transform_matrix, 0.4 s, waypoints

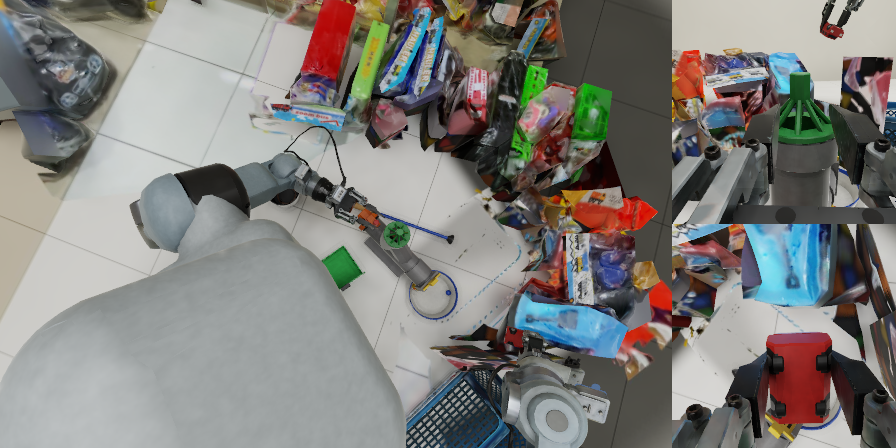R 408 -299 380, 44 -1 -90, -60 -75 -28, 38. L 285 107 287, 47 -87 12, -88 -48 0, 33. Camera 109 29 1191, 8 14 -99, 86 -51 0
right matrix: 0.670 -0.601 0.437 0.408 -0.664 -0.747 -0.010 -0.299 0.333 -0.284 -0.899 0.380; gripper: 0.038
left matrix: -0.055 -0.879 0.473 0.285 0.108 -0.476 -0.873 0.107 0.993 0.003 0.121 0.287; gripper: 0.033

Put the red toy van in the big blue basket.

right matrix: 0.674 -0.592 0.442 0.370 -0.658 -0.753 -0.004 -0.366 0.335 -0.288 -0.897 0.398; gripper: 0.000
left matrix: -0.054 -0.879 0.473 0.285 0.107 -0.476 -0.873 0.107 0.993 0.003 0.120 0.287; gripper: 0.034
